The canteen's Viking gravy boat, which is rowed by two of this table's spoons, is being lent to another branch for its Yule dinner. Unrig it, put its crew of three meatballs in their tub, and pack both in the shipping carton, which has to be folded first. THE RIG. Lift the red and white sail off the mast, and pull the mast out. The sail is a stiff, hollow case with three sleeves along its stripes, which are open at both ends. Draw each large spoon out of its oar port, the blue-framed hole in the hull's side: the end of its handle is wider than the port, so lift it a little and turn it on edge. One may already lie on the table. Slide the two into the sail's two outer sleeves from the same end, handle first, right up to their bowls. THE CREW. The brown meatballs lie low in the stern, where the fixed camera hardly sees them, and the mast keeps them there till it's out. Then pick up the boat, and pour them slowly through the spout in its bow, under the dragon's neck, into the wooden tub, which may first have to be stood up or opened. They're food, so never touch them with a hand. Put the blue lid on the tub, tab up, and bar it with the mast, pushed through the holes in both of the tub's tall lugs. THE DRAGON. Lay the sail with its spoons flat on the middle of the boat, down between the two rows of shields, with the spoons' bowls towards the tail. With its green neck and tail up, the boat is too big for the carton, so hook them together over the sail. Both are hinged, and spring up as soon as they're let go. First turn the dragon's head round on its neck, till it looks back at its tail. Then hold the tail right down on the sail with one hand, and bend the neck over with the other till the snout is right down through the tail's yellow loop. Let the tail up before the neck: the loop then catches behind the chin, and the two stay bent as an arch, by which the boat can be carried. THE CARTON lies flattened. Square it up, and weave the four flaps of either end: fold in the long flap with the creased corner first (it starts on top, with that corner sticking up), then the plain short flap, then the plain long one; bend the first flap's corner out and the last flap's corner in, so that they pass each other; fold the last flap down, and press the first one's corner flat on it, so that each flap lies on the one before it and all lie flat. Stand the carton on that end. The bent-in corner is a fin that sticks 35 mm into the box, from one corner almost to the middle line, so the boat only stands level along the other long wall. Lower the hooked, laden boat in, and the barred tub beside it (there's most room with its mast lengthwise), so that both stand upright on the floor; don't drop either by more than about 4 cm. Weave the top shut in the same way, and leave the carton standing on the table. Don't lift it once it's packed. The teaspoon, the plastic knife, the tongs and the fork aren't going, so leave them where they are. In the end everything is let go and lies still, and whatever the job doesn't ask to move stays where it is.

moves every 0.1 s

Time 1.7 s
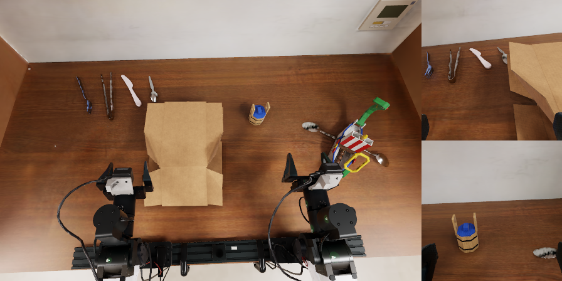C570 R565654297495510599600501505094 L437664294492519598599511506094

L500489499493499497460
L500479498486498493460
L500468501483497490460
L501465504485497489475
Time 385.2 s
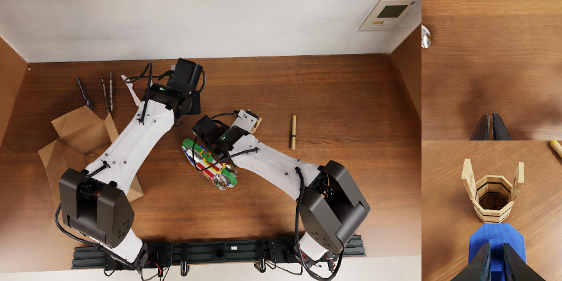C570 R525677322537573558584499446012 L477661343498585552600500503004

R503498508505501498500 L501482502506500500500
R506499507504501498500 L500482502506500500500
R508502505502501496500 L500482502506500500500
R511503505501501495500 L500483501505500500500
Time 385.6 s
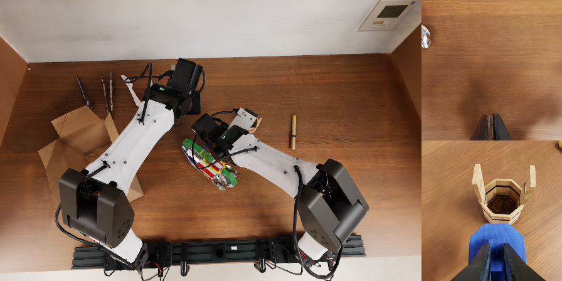C570 R524678325536572560584503446012 L477661343498585552600500503004

R511505505501501495500 L500483501505500500500
R510504504501500496500 L500482502506500500500
R509502501501500496500 L501482502506500500500
R509502498500500495500 L500482501505500500500
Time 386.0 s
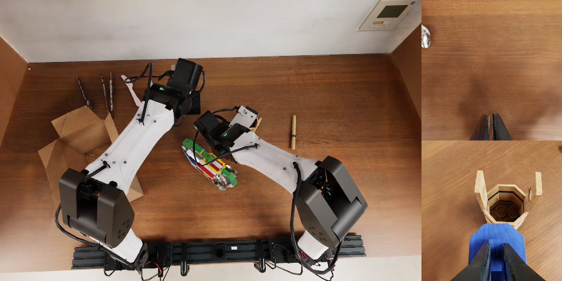C570 R525678327535571560584504446012 L477661343498585552600500503004

R509503496500500495500 L500482502505500500500
R509503496500501495500 L500482502506500500500
R509503496500501495500 L501482502506500500500
R509503496500501495500 L500482501505500500500
R509503496500501496500 L500483501505499500500
R509502496500501496500 L500482502506500500500
R509502495500501495500 L500482502506500500500
R509502495500501495500 L501483501505500500500
R509502496500501496500 L500482501505499500500
R509502495500501496500 L500482502506499500500
R509502495500501496500 L501482502506500500500
R510505498500504496500 L501482502505500500500
R511508501500506496500 L501483502505500500500
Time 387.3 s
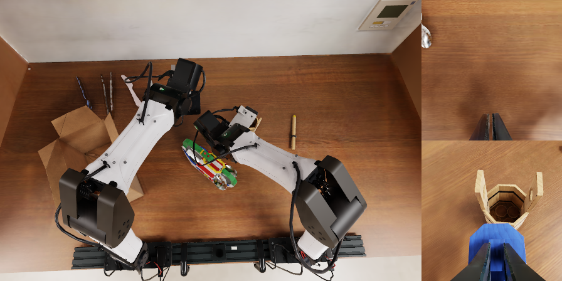C570 R525680327536572560584503446012 L476661343498585552600501503004

R512508503500507496500 L501482502506500500500
R511503506501507497500 L501482502506500500500
R510498507503506498500 L501482502505500500500
R510496506503504498500 L501482502505500500500
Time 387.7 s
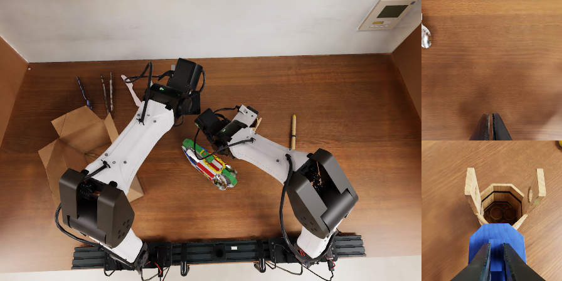C570 R527682329539572557582501442012 L476661343498585552600501503004

R510497505502503498500 L501482502506500500500
R510497505502502497500 L501482502506500500500
R509497506502502497500 L501482502505500500500
R508498506502501497500 L501482502505500500500
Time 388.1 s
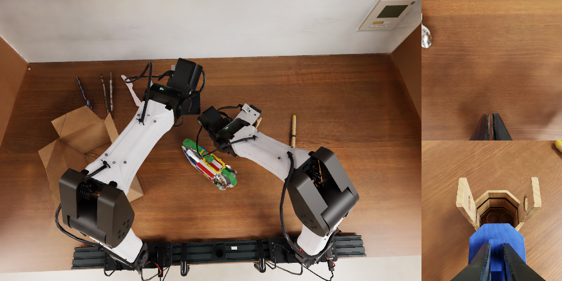C570 R529683330541572556580501440012 L476661343498585552600501503004

R506497505502501497500 L501482502506500500500
R505496503502500497500 L501482502506500500500
R504496502502500497500 L501482502506500500500
R504496501502500498500 L501482502506500500500
